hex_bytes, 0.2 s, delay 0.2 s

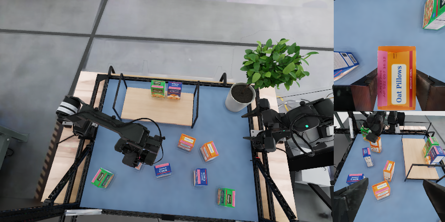R 308 672 225, -81 59 7, 9 0 100, 80. L -133 907 144, -13 94 -32, -92 0 38, 40. Camera 1016, 1 92 39, 100 -2 0

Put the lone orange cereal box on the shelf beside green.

80080080080080080000083081278B8008008008CF
